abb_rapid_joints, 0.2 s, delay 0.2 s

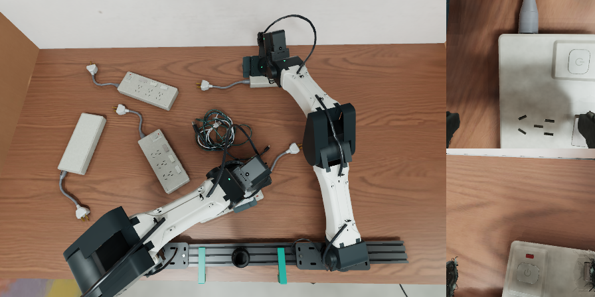R joints 15 152 130 -24 -6 9, 640 -69 58, 64 27 -72, 21 -96 -17, 92. L joints -55 94 52 -34 -6 16, 203 3 60, 23 -14 -96, -92 -36 -17, 92. Camera 75 31 788, 32 3 -95, 0 -100 -3
T_ROB_R: MoveAbsJ [15.1,152.1,129.5,-23.9,-6.4,9.2], vmax, fine, tool0;
T_ROB_R: g_MoveTo 91.9;
T_ROB_L: MoveAbsJ [-54.6,93.6,52.4,-33.9,-5.7,16.1], vmax, fine, tool0;
T_ROB_L: g_MoveTo 91.7;

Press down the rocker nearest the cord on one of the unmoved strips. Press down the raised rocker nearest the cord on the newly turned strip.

T_ROB_R: MoveAbsJ [15.1,152.2,128.9,-23.1,-6.3,9.3], vmax, fine, tool0;
T_ROB_R: g_MoveTo 92.4;
T_ROB_L: MoveAbsJ [-54.9,94.0,51.9,-33.5,-6.0,16.3], vmax, fine, tool0;
T_ROB_L: g_MoveTo 92.4;
